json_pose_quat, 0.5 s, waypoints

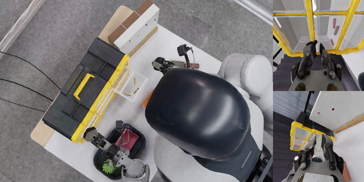R 281 -214 208, 98 11 -13, -6 -52 -85, 18. L 359 178 193, 99 -7 -8, -8 0 -100, 6. Camera 163 116 1601, 8 -13 -99, -85 -53 0
{"right": {"position": [0.281, -0.214, 0.208], "rotation": [0.355, -0.675, 0.334, -0.554], "gripper": 0.018}, "left": {"position": [0.359, 0.178, 0.193], "rotation": [0.462, -0.501, 0.536, -0.499], "gripper": 0.006}}

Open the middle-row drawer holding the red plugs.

{"right": {"position": [0.359, -0.236, 0.225], "rotation": [0.162, -0.736, 0.249, -0.608], "gripper": 0.016}, "left": {"position": [0.352, 0.179, 0.191], "rotation": [0.463, -0.499, 0.539, -0.496], "gripper": 0.000}}
